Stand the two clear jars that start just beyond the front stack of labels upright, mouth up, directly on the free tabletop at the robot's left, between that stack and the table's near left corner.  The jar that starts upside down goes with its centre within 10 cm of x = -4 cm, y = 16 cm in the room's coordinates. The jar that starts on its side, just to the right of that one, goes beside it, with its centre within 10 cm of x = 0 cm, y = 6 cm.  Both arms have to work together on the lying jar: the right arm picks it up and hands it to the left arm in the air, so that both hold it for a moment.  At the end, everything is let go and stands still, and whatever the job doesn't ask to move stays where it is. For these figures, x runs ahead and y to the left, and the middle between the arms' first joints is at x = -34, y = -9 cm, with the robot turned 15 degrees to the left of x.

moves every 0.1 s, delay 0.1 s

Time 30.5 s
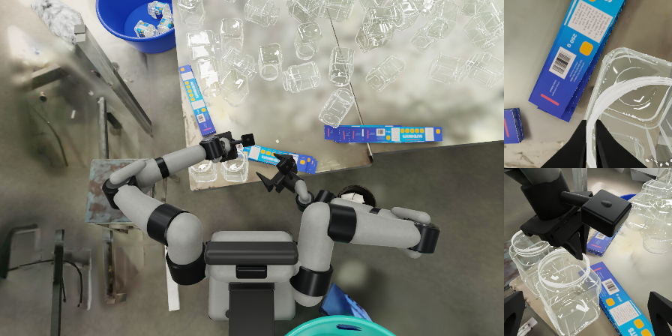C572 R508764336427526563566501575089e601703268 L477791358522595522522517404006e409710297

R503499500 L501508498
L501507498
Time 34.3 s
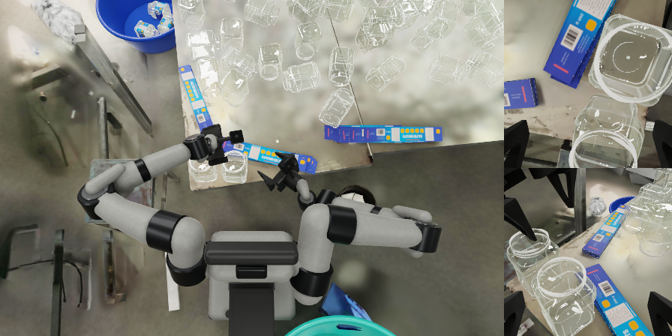C572 R509763336427526563566500575089e600700268 L468773354521595523522518404089e402695288

L501499498
L501499498
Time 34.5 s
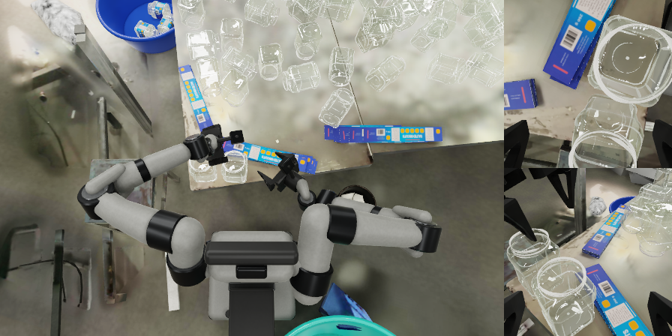C572 R509763336427526563566500575089e600700268 L468773353521595523522518404089e402695288

hold
hold
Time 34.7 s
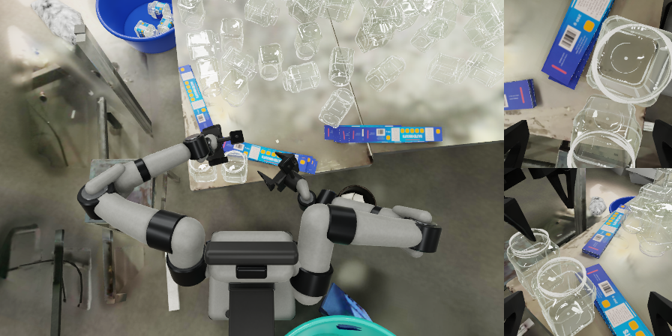C572 R509763336427526563566500575089e600700268 L468773353521595522522517404089e402695288

hold
hold
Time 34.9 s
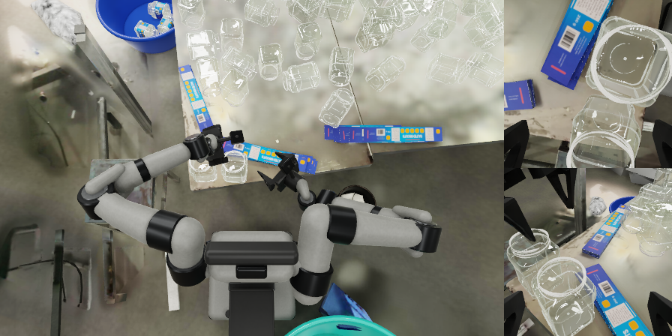C572 R509763336427526563566500575089e600700268 L468773353521595522522517404089e402695288

hold
hold
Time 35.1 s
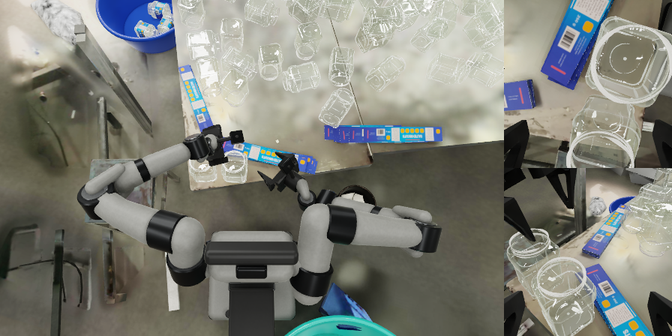C572 R509763336427526563566500575089e600700268 L468773353521595522522517404089e402695288

hold
hold
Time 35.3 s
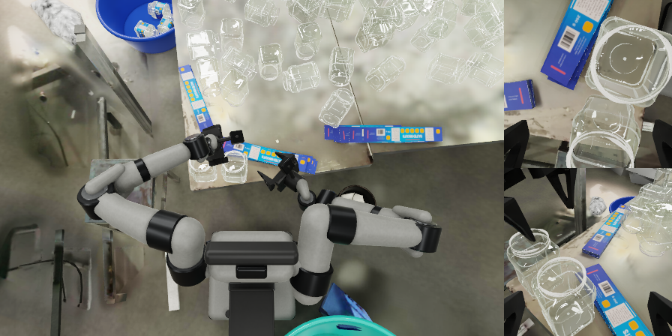C572 R509763336427526563566500575089e600700268 L468773353522595522522517404089e402695288

hold
hold
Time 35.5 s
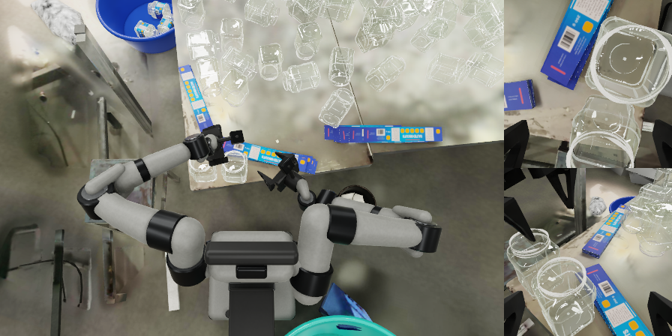C572 R509763336427526563566500575089e600700268 L468773353522595522522517404089e402695288

hold
hold
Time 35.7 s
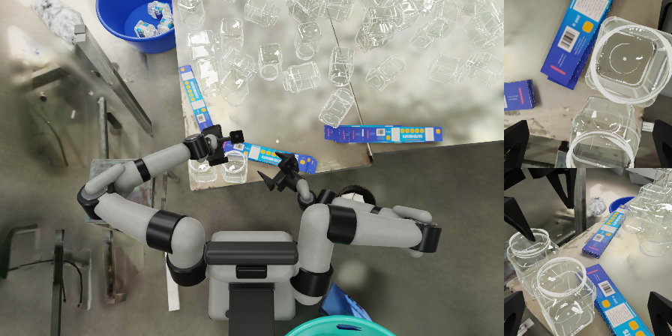C572 R509763336427526563566500575089e600700268 L468773353522595522522517404089e402695288

hold
hold
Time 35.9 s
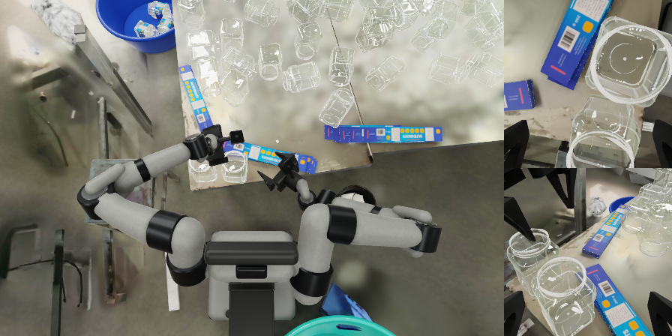C572 R509763336427526563566500575089e600700268 L468773353522595522522517404089e402695288

done
